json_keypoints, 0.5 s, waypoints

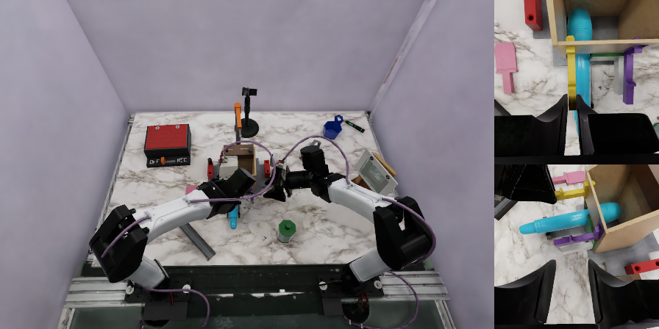R 296 -46 132, 15 90 -40, 99 -17 -1, 43. L 283 88 113, 71 2 -71, 2 -100 0, 9. Camera -158 45 954, 56 -2 -83, -2 -100 2
{"right": {"points": [278.1, -154.6, 179.7, 265.3, -40.8, 132.2, 327.0, -51.3, 131.6]}, "left": {"points": [198.2, 86.2, 197.9, 283.2, 73.7, 112.9, 282.5, 103.1, 112.9]}}

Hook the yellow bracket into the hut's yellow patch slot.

{"right": {"points": [272.6, -163.3, 186.0, 263.2, -48.5, 137.9, 330.1, -64.4, 136.1]}, "left": {"points": [199.3, 84.7, 192.2, 283.4, 67.0, 105.8, 282.4, 109.6, 106.5]}}
